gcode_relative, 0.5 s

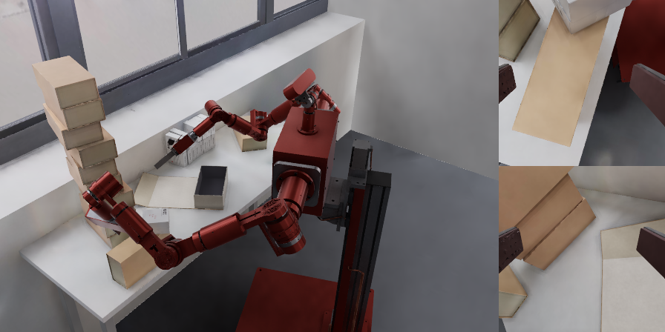R 641 -88 192, 66 50 -55, 27 -85 -45, 94. L 564 321 189, -4 -49 -87, -100 10 0, 94. Base. Head -12 41. Camera -122 1392 1293, 21 -80 -56, -97 -26 0

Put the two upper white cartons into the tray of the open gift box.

T1 G91 G1 X36.0 Y-194.2 Z5.8 A-20.9 B-0.4 C-21.4 S94.0
T2 G91 G1 X0.0 Y0.0 Z0.0 A0.0 B0.0 C0.0 S94.0
